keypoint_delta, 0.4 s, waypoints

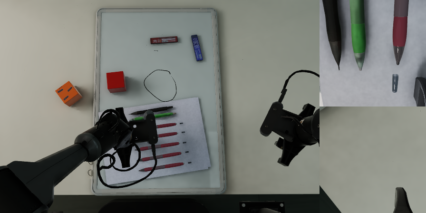R 332 740 67, 1 100 0, 49 -1 87, 39. L -88 826 67, -1 100 0, 14 0 -99, 4. Camera 865, 1 98 20, 100 -1 0

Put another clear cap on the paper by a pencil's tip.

R500500500498500496502500504 L499506498500499505501499496
